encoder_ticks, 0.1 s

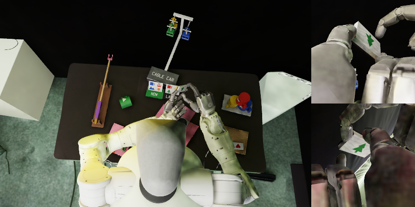R joints 8 -28 69 98 -130 -42 17, 466 -120 255, 64 76 -10, -52 33 -79, 44, tips -35 -69 202, -32 -121 202, -15 -76 100, 4 -80 92, 22 -87 79. L joints 44 -23 11 91 33 10 23, 450 -93 260, 51 -32 80, 37 -76 -54, 56, tips -40 73 198, -40 141 198, -12 79 98, 5 80 91, 25 86 80. Camera 5 4 1310, 34 2 -94, 4 -100 -1
2141,1728,2835,3158,566,1568,2243,44,-35,-69,202,-32,-121,202,-15,-76,100,4,-80,92,22,-87,79,2549,1789,2178,3080,2420,2165,2308,56,-40,73,198,-40,141,198,-12,79,98,5,80,91,25,86,80

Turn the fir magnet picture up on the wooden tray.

2143,1739,2837,3152,561,1571,2247,47,-35,-70,202,-32,-120,202,-15,-76,100,4,-80,92,22,-87,79,2549,1789,2178,3080,2420,2165,2308,13,-40,73,198,-40,141,198,-12,79,98,5,80,91,25,86,80
